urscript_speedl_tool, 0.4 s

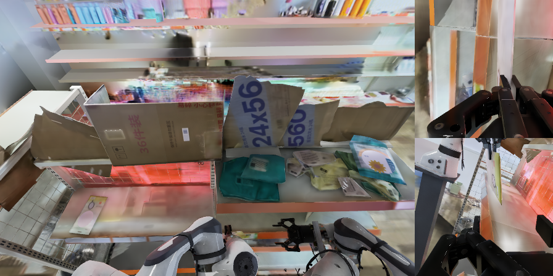R 317 940 275, -100 8 2, -2 -38 92, 71. L 86 883 242, -4 89 45, -12 -45 89, 8. Camera 1085, 0 72 70, 100 0 0

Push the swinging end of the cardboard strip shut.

speedl(in_tool([-0.068, 0.044, -0.148, -0.66, -0.42, 0.28]), a=5) # right
rq_move(0) # right
speedl(in_tool([0.212, 0.104, 0.145, -0.43, 0.37, -0.61]), a=5) # left
rq_move(255) # left
